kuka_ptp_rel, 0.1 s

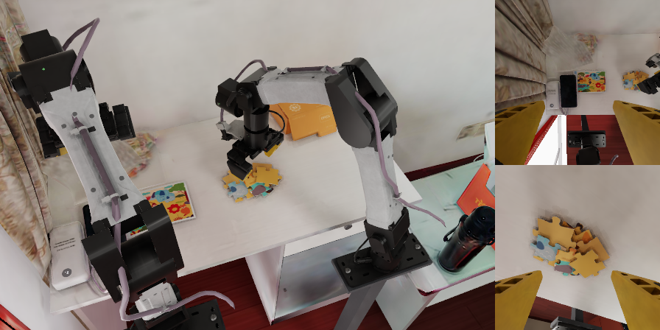R joints 30 114 86 -63 0 -1, 320 -55 65, -1 0 -100, 51 -86 -1, 91. L joints 12 78 98 -84 7 11, 277 279 310, 45 -2 -89, -1 -100 2, 94. Camera -301 187 852, 61 -21 -77, -33 -94 0

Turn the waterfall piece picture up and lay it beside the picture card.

R: PTP_REL {A1 -1.32, A2 -1.91, A3 -2.45, A4 2.22, A5 -1.22, A6 -8.28}
R: GRIP(80.2)
